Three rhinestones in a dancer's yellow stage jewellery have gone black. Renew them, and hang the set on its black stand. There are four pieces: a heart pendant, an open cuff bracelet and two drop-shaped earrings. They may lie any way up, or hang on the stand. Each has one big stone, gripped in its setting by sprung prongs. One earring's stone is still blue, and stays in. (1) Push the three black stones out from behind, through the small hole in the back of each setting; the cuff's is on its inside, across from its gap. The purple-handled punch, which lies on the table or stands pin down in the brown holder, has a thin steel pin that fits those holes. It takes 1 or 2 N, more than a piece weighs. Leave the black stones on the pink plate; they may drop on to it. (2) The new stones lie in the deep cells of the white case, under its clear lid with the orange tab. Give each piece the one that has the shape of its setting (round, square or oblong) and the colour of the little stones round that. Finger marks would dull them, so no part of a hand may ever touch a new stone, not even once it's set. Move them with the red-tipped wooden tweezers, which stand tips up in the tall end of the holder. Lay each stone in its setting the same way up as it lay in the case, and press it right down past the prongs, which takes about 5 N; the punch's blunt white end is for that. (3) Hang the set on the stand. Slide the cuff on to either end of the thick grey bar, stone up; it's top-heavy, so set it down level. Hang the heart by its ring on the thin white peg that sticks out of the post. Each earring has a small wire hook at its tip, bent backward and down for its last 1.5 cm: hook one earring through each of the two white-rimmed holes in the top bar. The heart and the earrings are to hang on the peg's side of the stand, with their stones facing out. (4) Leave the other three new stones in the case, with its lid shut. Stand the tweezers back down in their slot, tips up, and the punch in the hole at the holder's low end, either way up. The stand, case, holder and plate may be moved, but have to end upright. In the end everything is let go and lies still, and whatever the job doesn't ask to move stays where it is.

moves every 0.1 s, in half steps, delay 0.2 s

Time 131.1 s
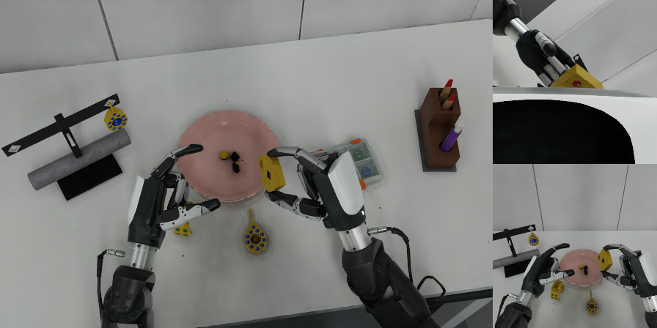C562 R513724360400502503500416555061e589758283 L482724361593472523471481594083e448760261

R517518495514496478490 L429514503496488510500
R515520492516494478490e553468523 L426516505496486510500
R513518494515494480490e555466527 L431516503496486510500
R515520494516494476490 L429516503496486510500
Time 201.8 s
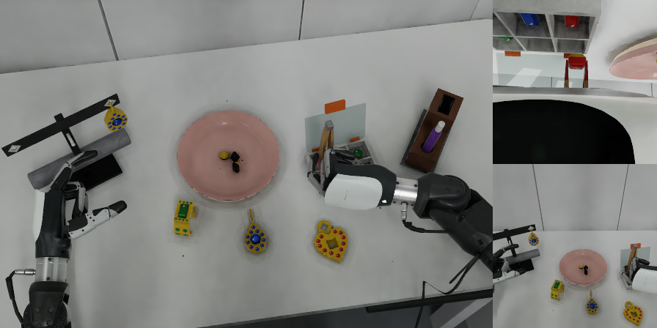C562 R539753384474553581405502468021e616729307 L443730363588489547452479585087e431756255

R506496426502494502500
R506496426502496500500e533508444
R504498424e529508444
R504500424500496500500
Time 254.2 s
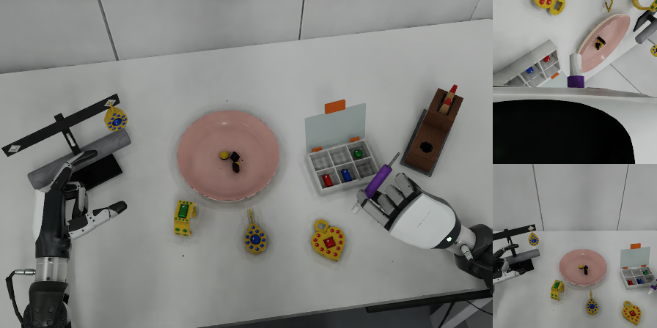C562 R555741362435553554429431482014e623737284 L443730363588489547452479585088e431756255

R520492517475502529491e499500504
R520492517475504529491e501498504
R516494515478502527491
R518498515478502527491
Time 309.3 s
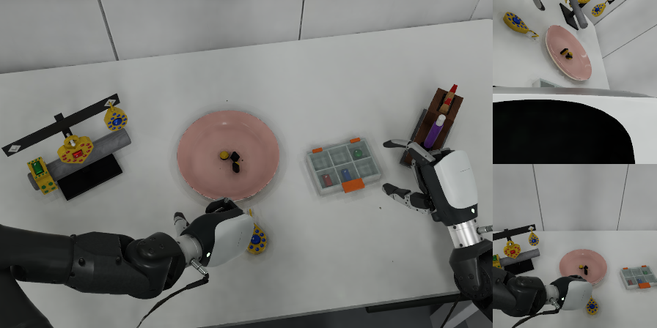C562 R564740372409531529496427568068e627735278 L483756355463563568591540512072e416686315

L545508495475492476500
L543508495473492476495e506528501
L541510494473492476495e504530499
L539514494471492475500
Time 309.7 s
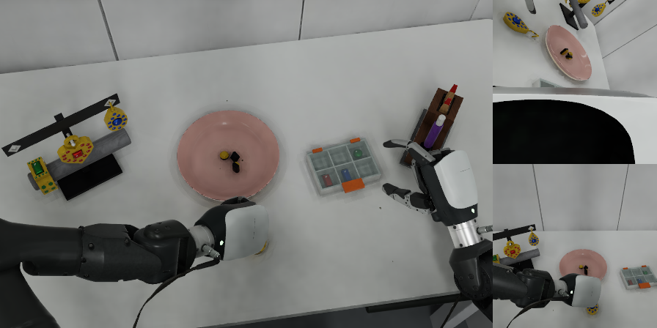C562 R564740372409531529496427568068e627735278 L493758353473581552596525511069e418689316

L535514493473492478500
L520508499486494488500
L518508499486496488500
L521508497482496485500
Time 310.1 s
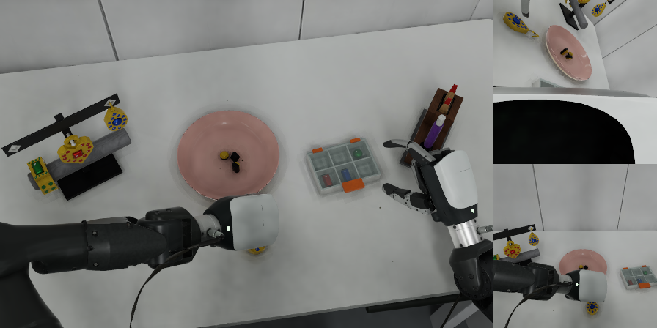C562 R564740372409531529496427568068e627735278 L499760351484592537598512512067e419693316

L518508501486496488500
L512508500489496492500
L510510500491498493500
L510512502493498493500
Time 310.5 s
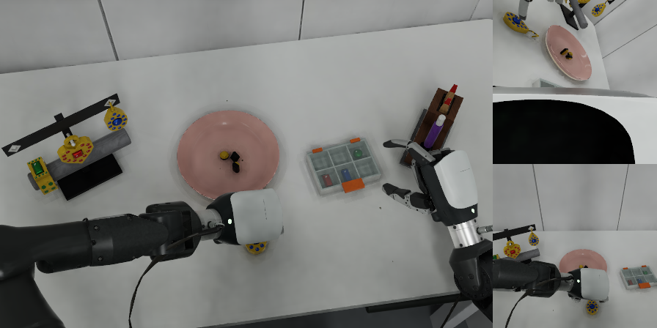C562 R564740372409531529496427568068e627735278 L503761350491596526599505514067e419696316

L510514502493498493500
L510514500491498494500
L506510499493498495500
L504506501
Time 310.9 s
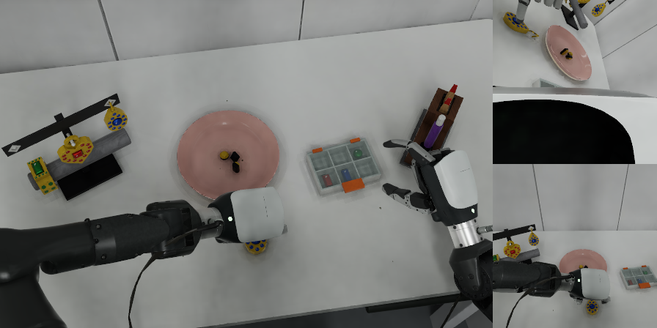C562 R564740372409531529496427568068e627735278 L505763350496598521599501514067e420698316

hold
hold
hold
hold
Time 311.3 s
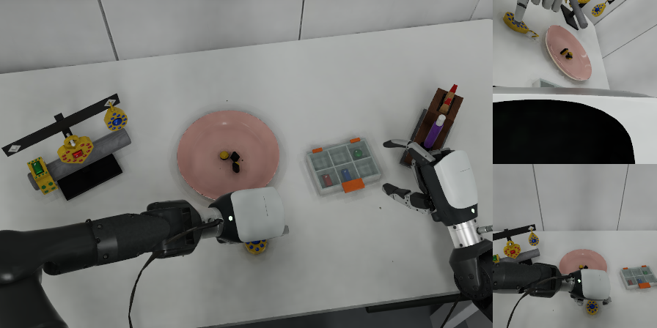C562 R564740372409531529496427568068e627735278 L505764350497598520599500515067e421700316

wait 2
L497512504
L499522506
L499526504
L500518500
L500516500
L500516502
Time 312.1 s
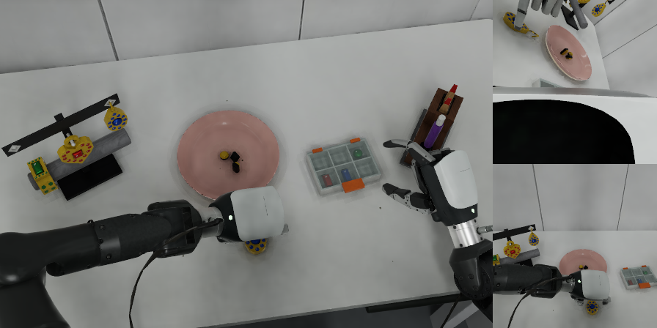C562 R564740372409531529496427568068e627735278 L505767351498598520599499515067e421702316

L500518502
L500512500
L500512500
L500514500
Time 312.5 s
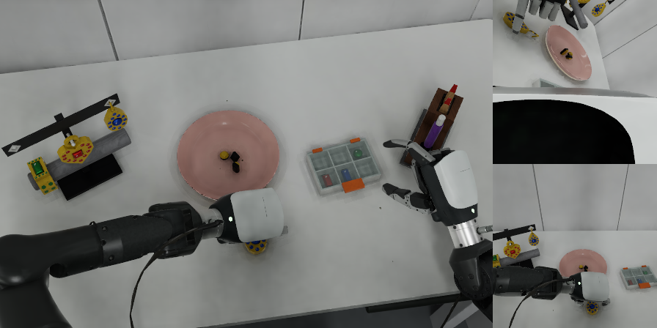C562 R564740372409531529496427568068e627735278 L505769352498598520599499516067e422703316

L498512500e505494505
L498506498500502502486e505492507
L499500504502500502486
hold
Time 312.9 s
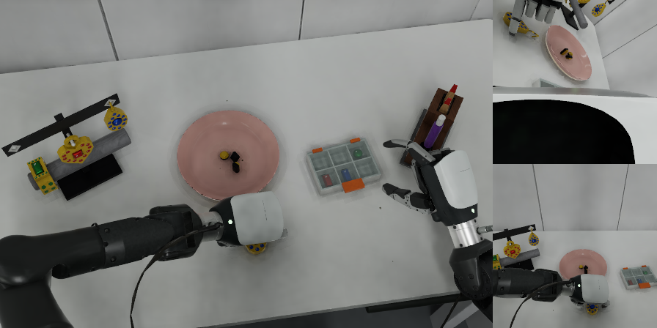C562 R564740372409531529496427568068e627735278 L505771352498598520599500515058e423703316

hold
hold
hold
L498500502500500500485
L498500500500500500485
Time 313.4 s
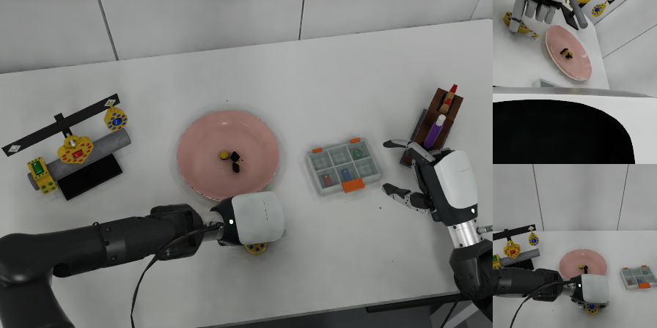C562 R564740372409531529496427568068e627735278 L505771352497598520599500515052e423703317

hold
hold
hold
hold
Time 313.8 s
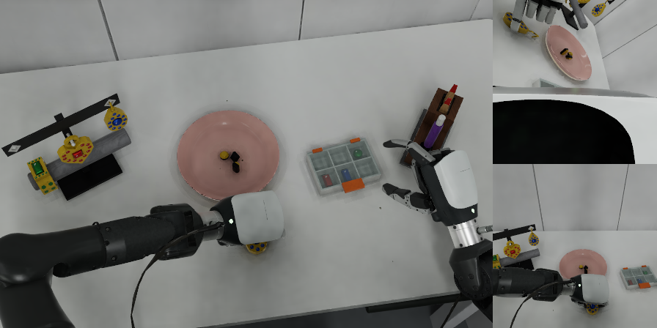C562 R564740372409531529496427568068e627735278 L505771352497598520599500515040e423703317

L500500500500500500486
L500500500500500500486
L500500500500500500486
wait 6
L494478501502500500490
L486456502506498501490
L461452506514496504490
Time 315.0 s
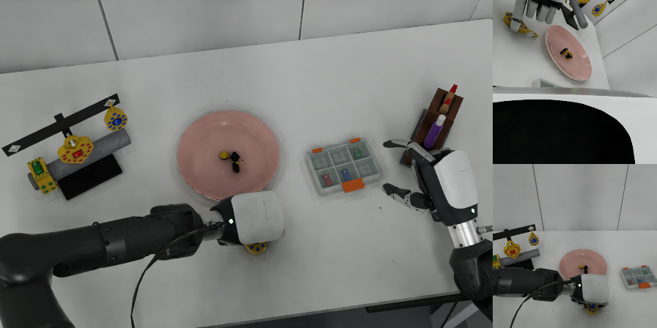C562 R564740372409531529496427568068e627735278 L505771351497598520599500514040e422702316

L437456512521492507490
L442474511517492509490
L440480507517492509490
L430482507520492511490
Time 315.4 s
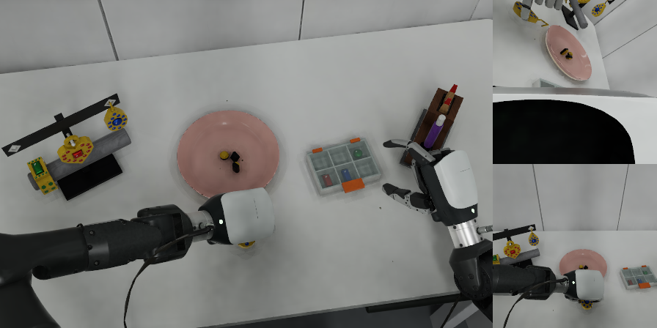C562 R564740372409531529496427568068e627735278 L497763353493595530598502518040e416697314

L429482503519492511490
L424484504520490513490
L422484504522490514490e451498454
L429488501519492511490e455506452
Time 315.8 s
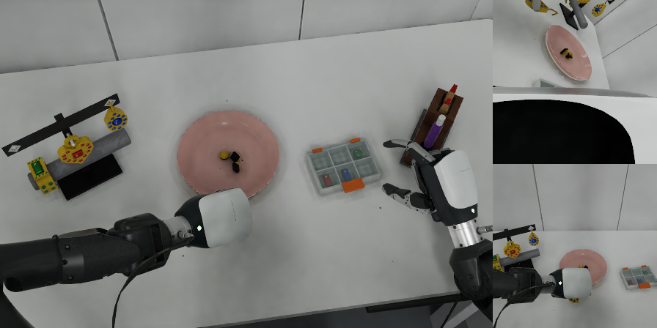C562 R564740372409531529496427568068e627735278 L485760355483588544597507523040e408694308

L427490499517490511490
L421490500520490515490
L431488501518490513490
L431488501518490513490e465508452
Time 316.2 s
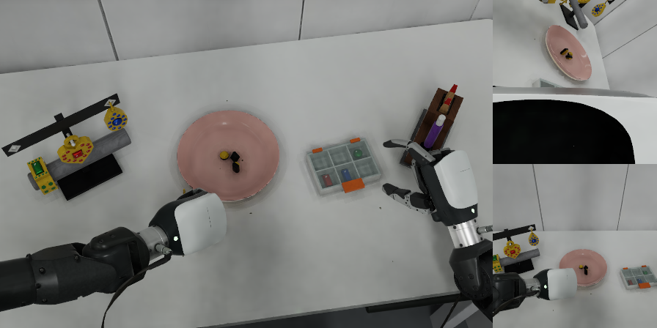C562 R564740372409531529496427568068e627735278 L472756356473578556595512528040e401694300

L425486502520492515490e464512446
L432494497514492512490
L430498497516490515490
L425490500522490518490
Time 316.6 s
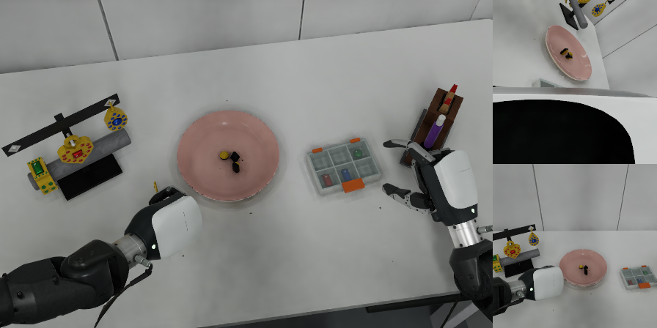C562 R564740372409531529496427568069e627735278 L460753357464567565592516535040e395694293

L438492498516492513490
L435492500514492514490e477514452
L428486505520490517490e478518446
L436496498514490512490
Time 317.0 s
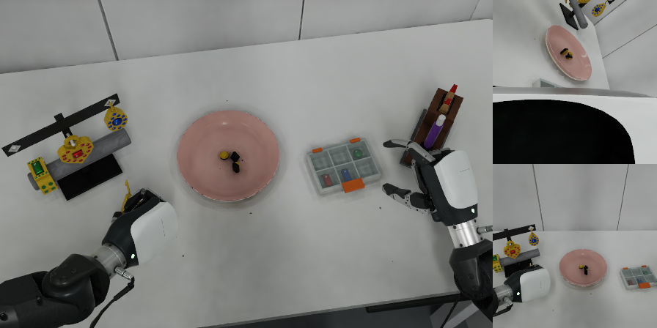C562 R564740372409531529496427568069e627735278 L449750359455552573589520540040e391694286

L434500496514490514490
L428488505521490520490
L441490505516490515490
L441490505516490515490e489516464
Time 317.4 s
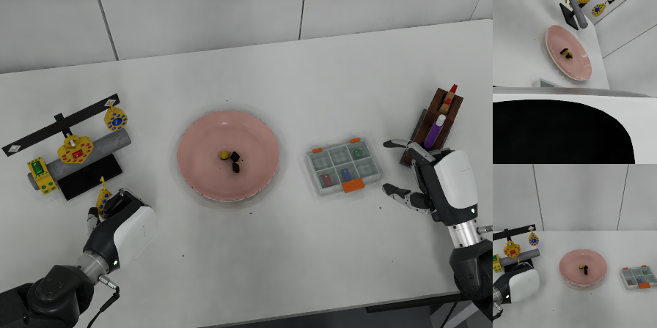C562 R564740372409531529496427568069e627735278 L438747360447536577585523548040e389696279

L434482510521490520490e490522460
L443496503512490514490
L441500503512490516490
L435482512521490523490
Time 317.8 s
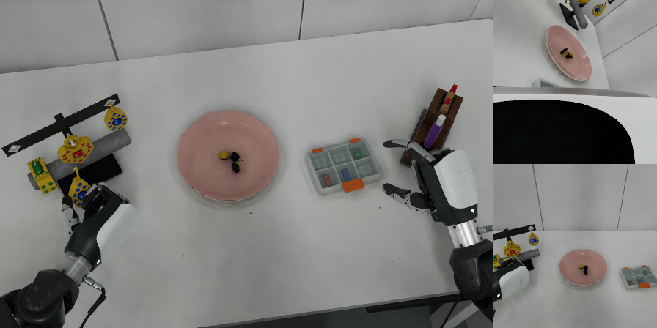C562 R564740372409531529496427568069e627735278 L428743362440520577580525555040e387698274

L452486509514490514490
L456484511514490516490e499520480
L450470521521492523490e501526482
L446476522519488523490
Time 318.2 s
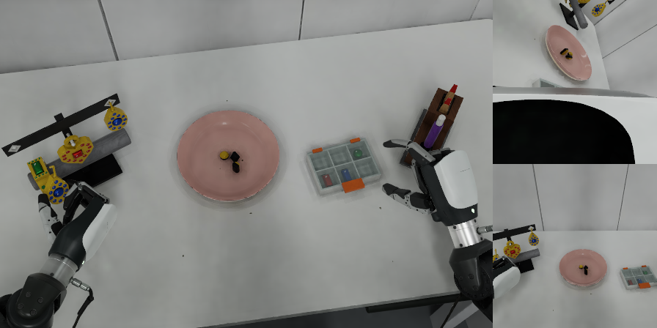C562 R564740372409531529496427568069e627735278 L419739364435502576573528562040e387699271

L454484523515488523490
L468494521510492516490
L477500517505496507490
L486502514
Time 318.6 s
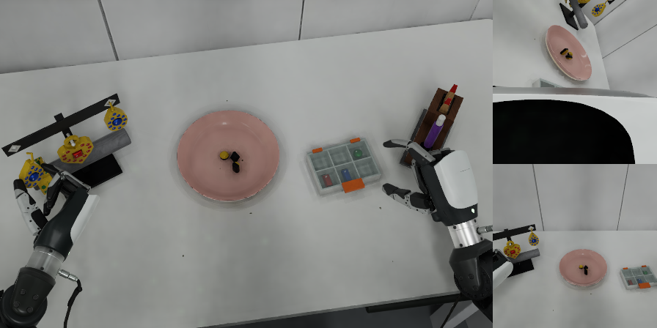C562 R564740372409531529496427568069e627735278 L409734369431483571564531570040e387702270

L494498509e503518492
L495500507e504520490
L491512505
L488520502
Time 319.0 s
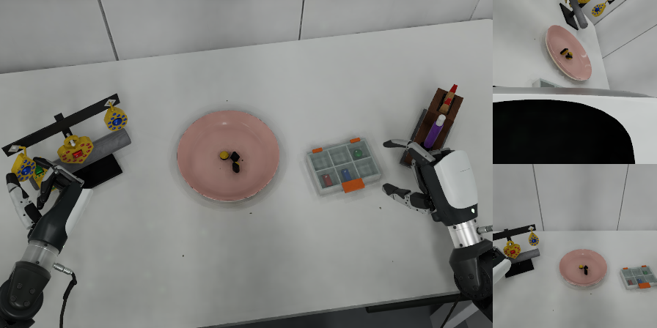C562 R564740372409531529496427568069e627735278 L407732371431481570564530571040e388704270

L491514505
L495506503
hold
hold
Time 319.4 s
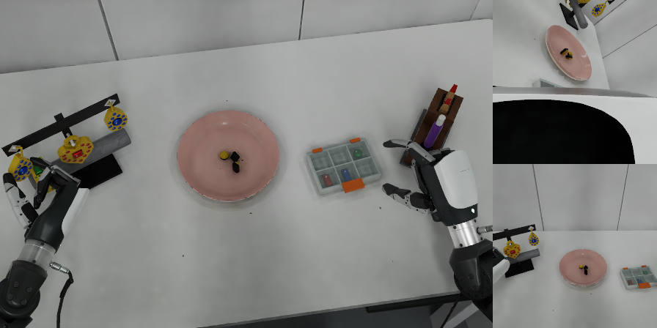C562 R564740372409531529496427568069e627735278 L405736371431482570563531571040e388705270

hold
L506498499502500500490
L511496496
L509494493
L505498497500502500490
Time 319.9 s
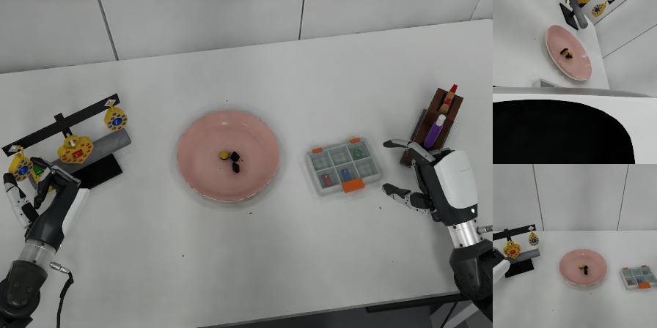C562 R564740372409531529496427568069e627735278 L406735371431481570563531571040e388705270

L498502500
L496506501e503516492
L491508503e504518490
L494510501
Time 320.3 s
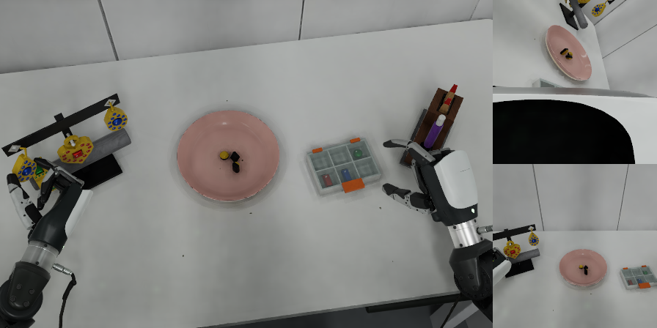C562 R564740372409531529496427568069e627735278 L407735371432480571565530570040e388706270

L496510497
hold
hold
hold
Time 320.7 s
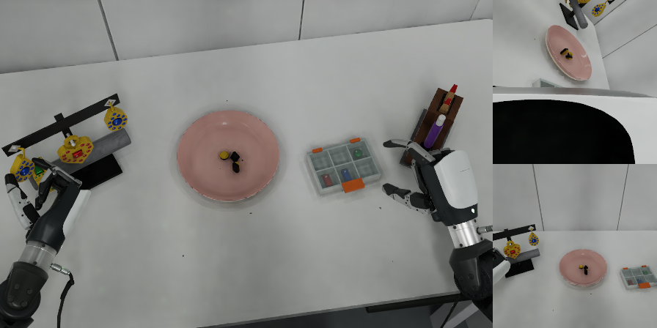C562 R564740372409531529496427568069e627735278 L406736371432481571564530570040e389708269

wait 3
L496504501
L493506503
L491508505
L491506505
L491506505
